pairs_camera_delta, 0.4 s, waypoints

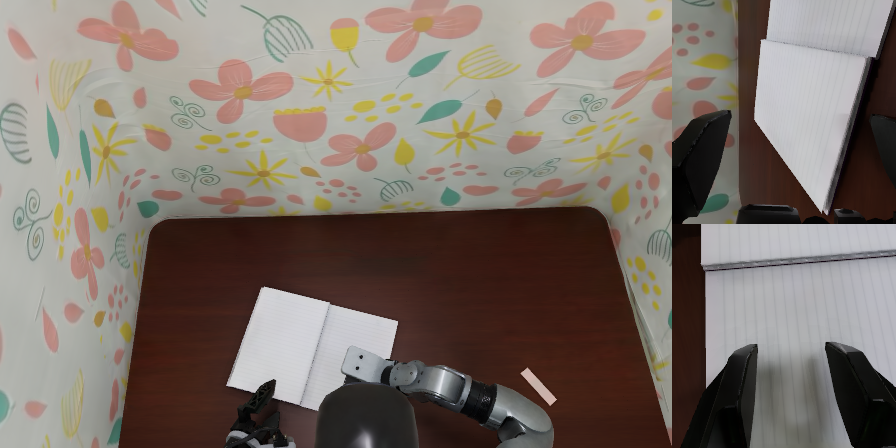R 28 286 1086, -63 18 76, 34 -81 48, 37. L -111 318 1052, 42 -50 76, 1 84 55, 81. Camera 1135, -1 -49 -87

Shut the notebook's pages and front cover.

R: position x=-5 y=+12 z=+26 rotation rx=-1.6 ry=+8.6 rz=+1.4 grip=-1 | L: position x=+16 y=+13 z=+9 rotation rx=+4.4 ry=-3.8 rz=+5.8 grip=+1
